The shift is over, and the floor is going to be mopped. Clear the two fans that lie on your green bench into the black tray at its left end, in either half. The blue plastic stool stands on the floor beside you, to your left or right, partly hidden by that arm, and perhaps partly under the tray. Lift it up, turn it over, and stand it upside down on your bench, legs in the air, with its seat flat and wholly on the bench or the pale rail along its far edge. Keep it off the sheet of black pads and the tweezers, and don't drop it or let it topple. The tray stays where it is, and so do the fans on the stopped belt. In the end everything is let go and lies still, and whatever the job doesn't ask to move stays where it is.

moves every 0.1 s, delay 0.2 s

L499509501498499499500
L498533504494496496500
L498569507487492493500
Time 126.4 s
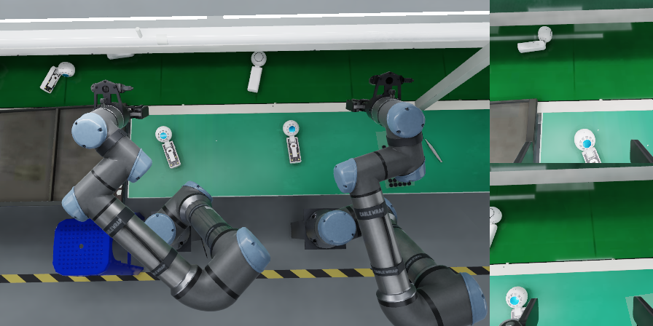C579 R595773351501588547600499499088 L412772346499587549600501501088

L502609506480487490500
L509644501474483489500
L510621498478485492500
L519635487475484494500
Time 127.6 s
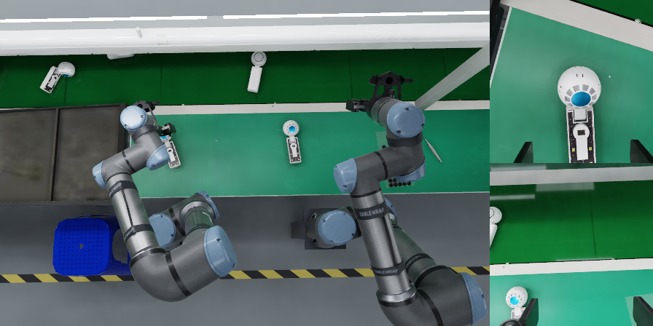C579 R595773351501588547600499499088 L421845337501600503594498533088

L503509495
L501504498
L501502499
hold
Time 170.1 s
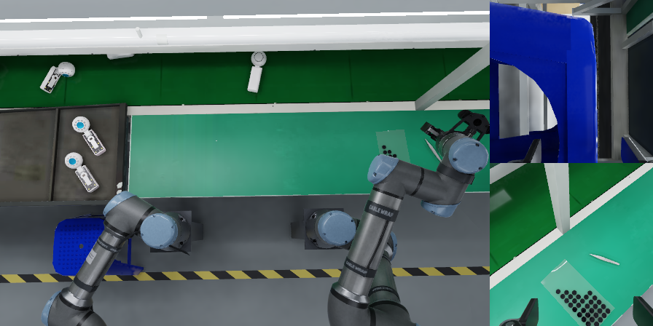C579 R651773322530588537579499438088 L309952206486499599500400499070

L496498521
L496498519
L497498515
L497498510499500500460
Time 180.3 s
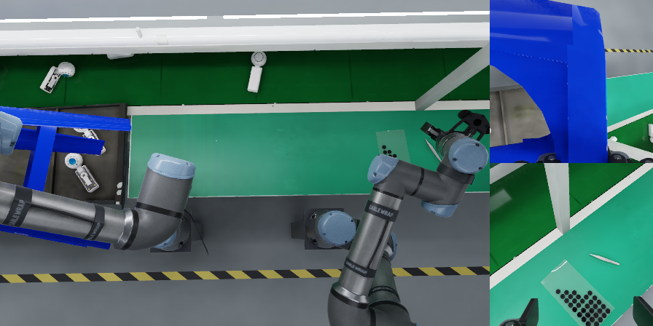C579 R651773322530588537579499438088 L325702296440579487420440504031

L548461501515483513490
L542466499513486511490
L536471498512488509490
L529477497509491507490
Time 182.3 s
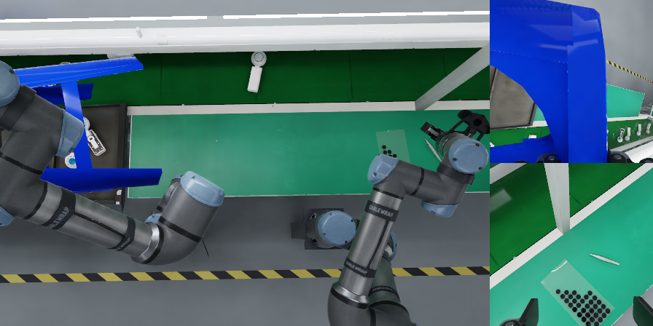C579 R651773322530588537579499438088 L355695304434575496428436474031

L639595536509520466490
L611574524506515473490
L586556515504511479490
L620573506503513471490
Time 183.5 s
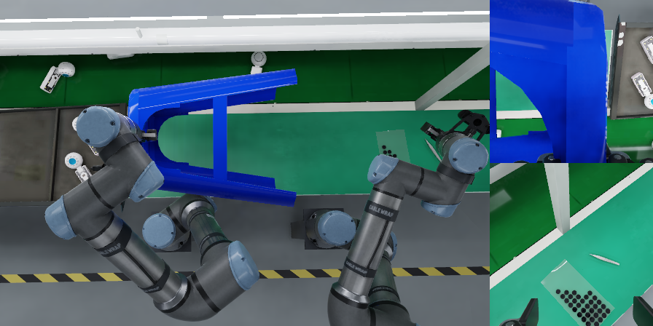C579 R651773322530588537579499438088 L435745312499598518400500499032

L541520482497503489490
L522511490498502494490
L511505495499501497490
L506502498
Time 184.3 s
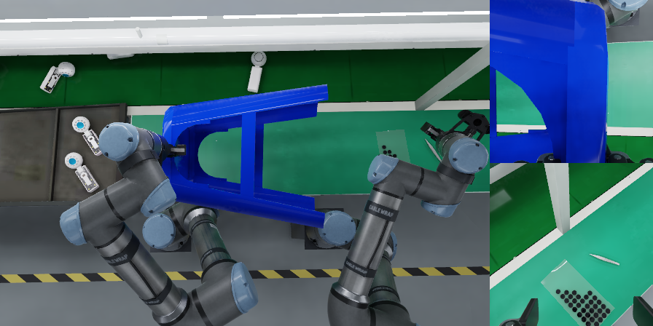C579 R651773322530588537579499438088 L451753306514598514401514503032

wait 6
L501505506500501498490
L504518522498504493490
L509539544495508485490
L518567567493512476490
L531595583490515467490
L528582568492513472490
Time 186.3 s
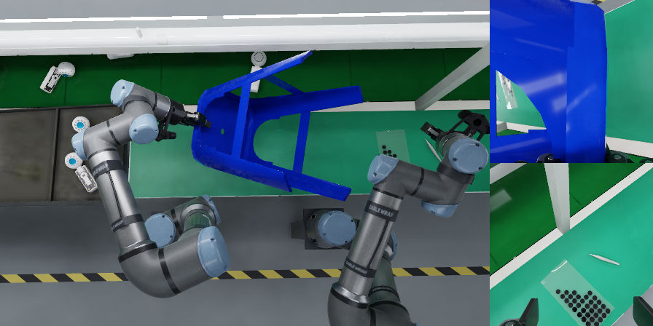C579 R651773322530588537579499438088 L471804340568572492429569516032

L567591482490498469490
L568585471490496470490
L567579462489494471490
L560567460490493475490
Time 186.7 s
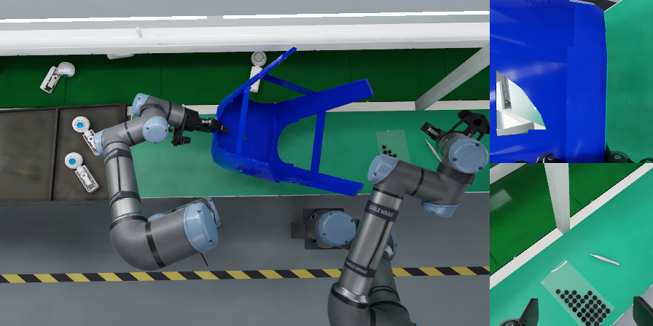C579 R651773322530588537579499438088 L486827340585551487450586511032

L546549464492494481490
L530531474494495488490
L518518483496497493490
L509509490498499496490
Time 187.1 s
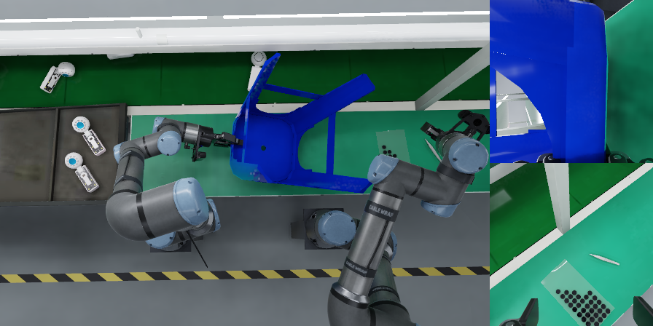C579 R651773322530588537579499438088 L500843333595530488470595502032

L505505494
L503502497
L502501497
L501501498
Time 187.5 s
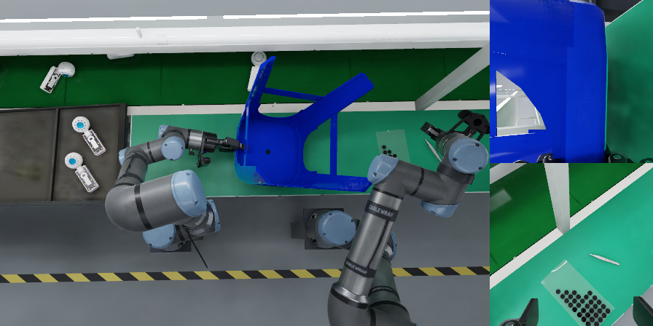C579 R651773322530588537579499438088 L504847330596526490474597500032

L501500498
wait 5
L500506501
L500512503
L500517505501500500490
L500521507
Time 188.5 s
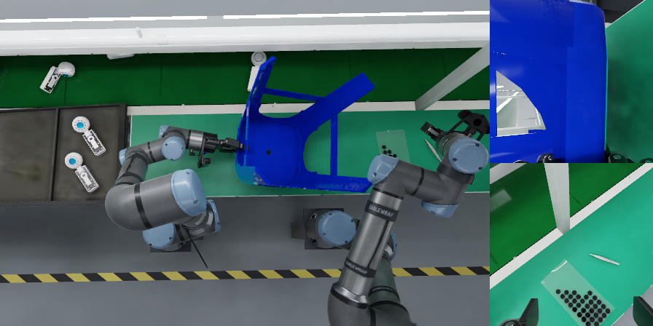C579 R651773322530588537579499438088 L504847330596525489475597500032

L500523507
L500520507
L498518505501500505514
L496515503501500510512
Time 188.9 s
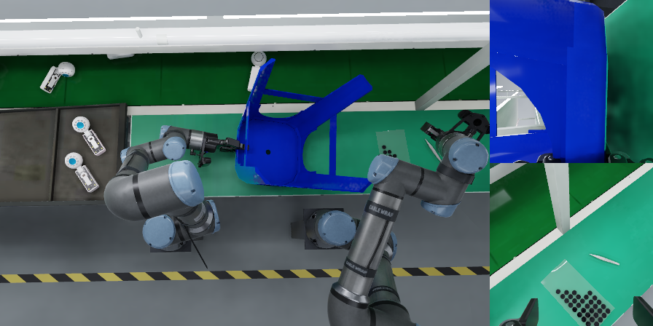C579 R651773322530588537579499438088 L504851331596525489475597500032

L495515502501500516521
L493516501502500520521
L493517501502500523529
L493517501502500524516
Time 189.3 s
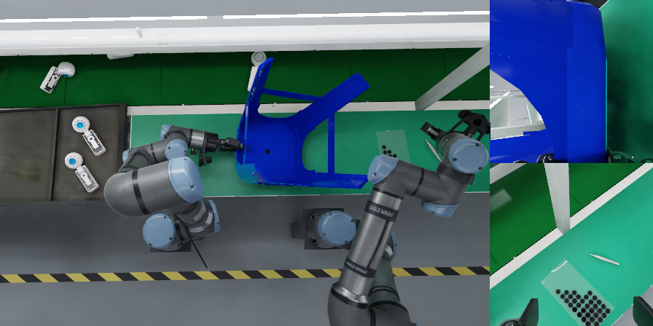C579 R651773322530588537579499438088 L503856332594534489466594501045

L494518501502500524519
L495518501502499524516
L497517501502499523516
L498516502502499522513
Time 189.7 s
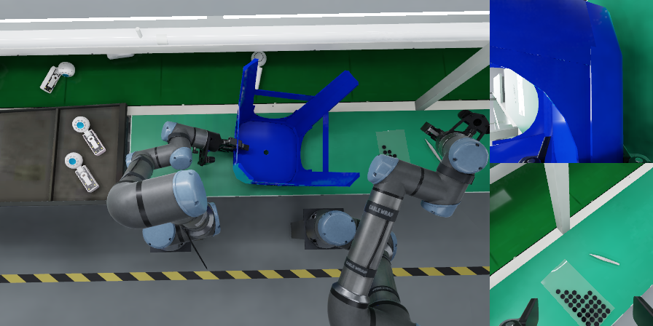C579 R651773322530588537579499438088 L502860332585551489448586502060

L494512502501499516508
L491508503501500511505
L488504503501500506500
L486502504501500503500
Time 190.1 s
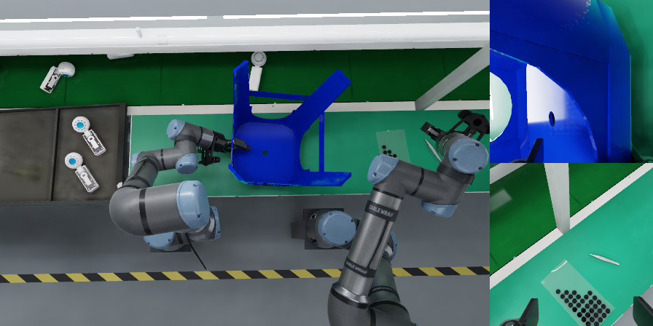C579 R651773322530588537579499438088 L501863332576565490435576502073

L485501504
L484500504
L482500504
L479500505
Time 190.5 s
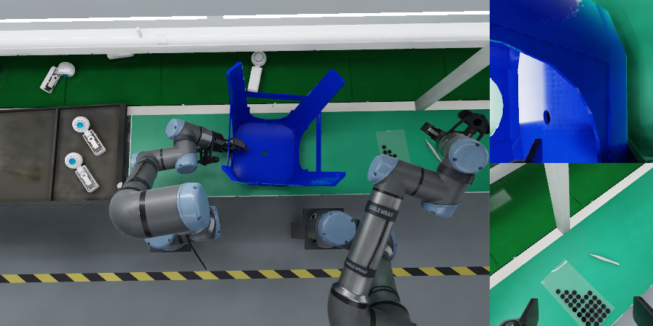C579 R651773322530588537579499438088 L499864332574566490434575502073

L477500505
L479500504
L479498504
L479496504
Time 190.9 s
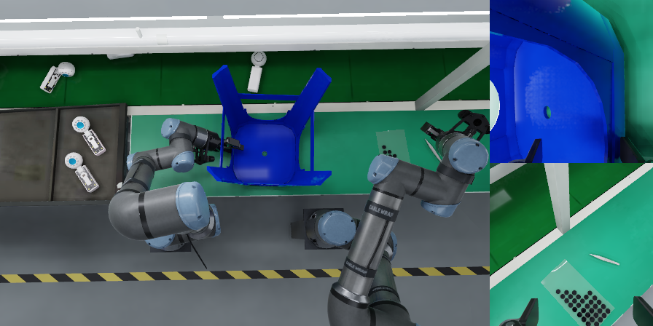C579 R651773322530588537579499438088 L494864333574566490434575503073

L478493504
L477492505
L476491505
L475491505
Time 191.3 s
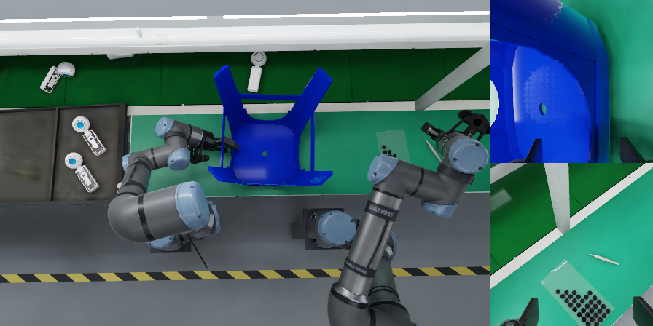C579 R651773322530588537579499438088 L489863334574566490434575503073

L475491504
L476491504
L478490504
L479488504
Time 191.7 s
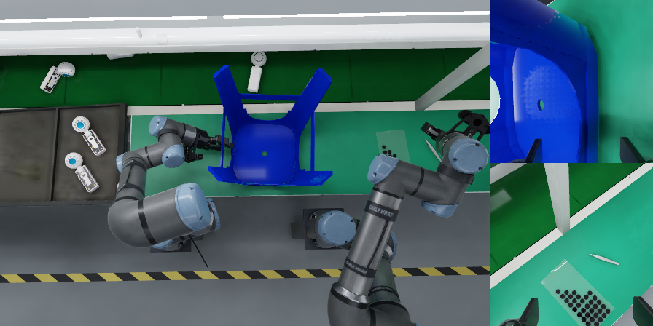C579 R651773322530588537579499438088 L483861334574566491434575503073

L479486504
L479485504
L479485504
L479485504
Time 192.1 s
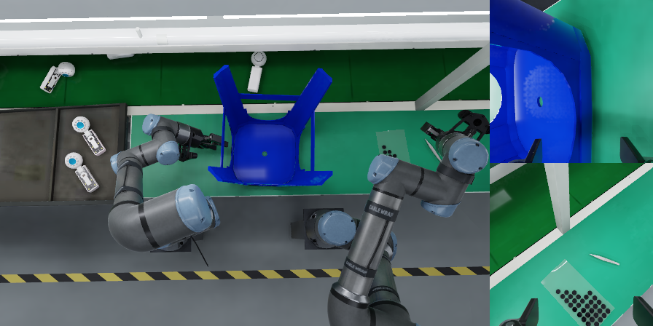C579 R651773322530588537579499438088 L479858335574566491434575503073

L479485503
L480485503
L485489502
L489492502
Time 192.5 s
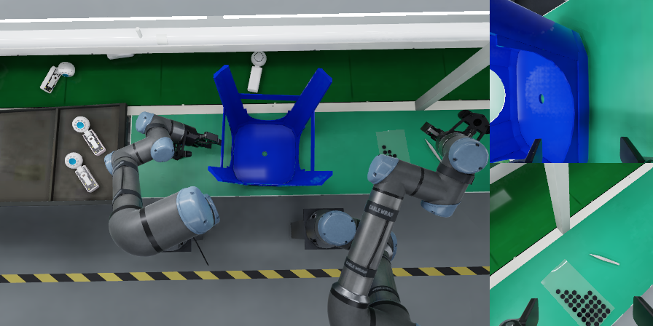C579 R651773322530588537579499438088 L474854336574566491434575503073

L493496502
L496498501
L497499501
L498500501
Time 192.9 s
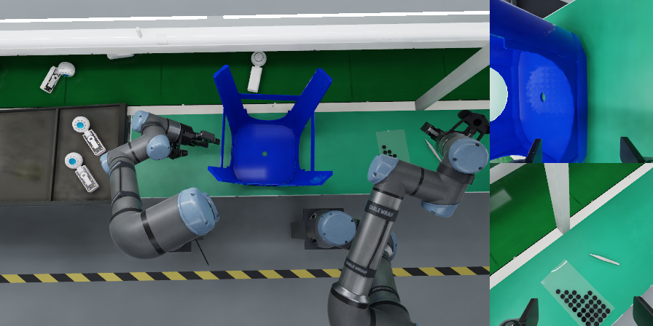C579 R651773322530588537579499438088 L472852336574566491434575503073

L498500501
L498500501
L498500501
L498500501
L498500501
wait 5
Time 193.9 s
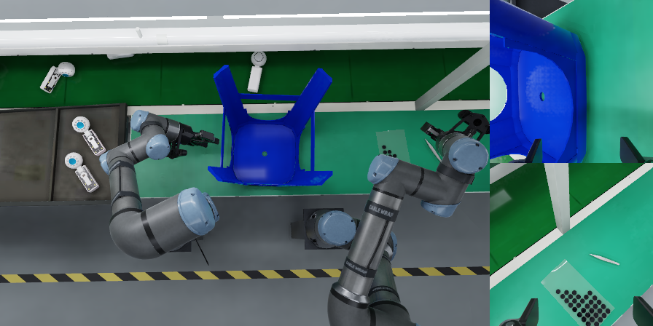C579 R651773322530588537579499438088 L471852336574567491433575503073

hold
hold
hold
hold
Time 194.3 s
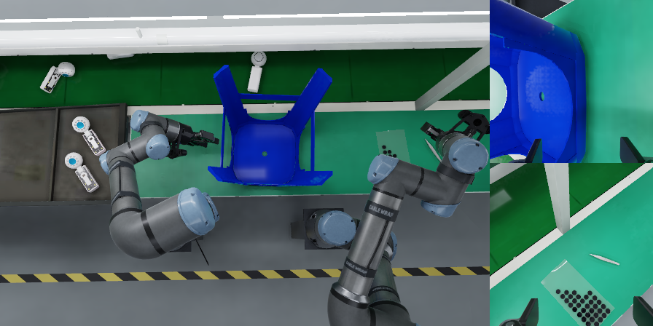C579 R651773322530588537579499438088 L471852336574567491433574503073

hold
hold
hold
hold
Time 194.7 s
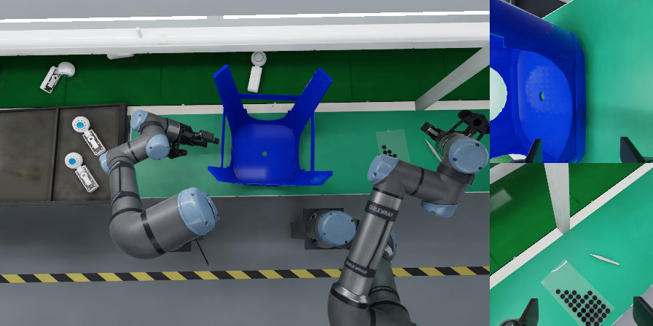C579 R651773322530588537579499438088 L471852336574567491433574503073

hold
hold
hold
hold
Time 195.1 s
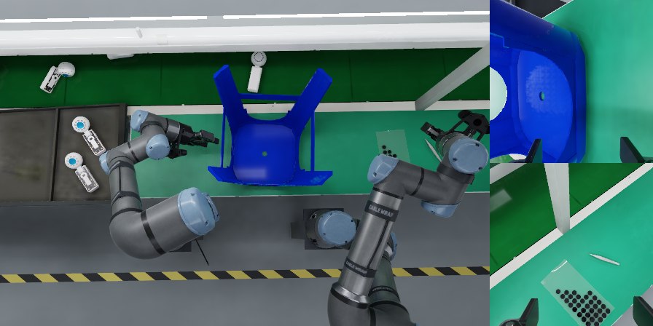C579 R651773322530588537579499438088 L471852336574567491433574503073

done
